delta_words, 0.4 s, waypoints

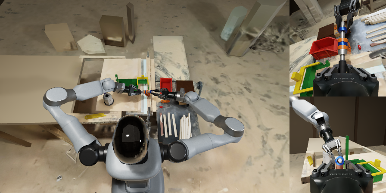R 74 1019 641, -95 14 27, 28 1 96, 26. L -14 1077 671, 78 60 19, -6 37 -93, 21. Camera 1215, 1 86 51, 100 -2 0

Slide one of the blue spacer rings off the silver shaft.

R right 60 up 10 near 20 tipnear 1 ccw 1 tipright 6 close 14 L away 2 tipaway 0 close 21
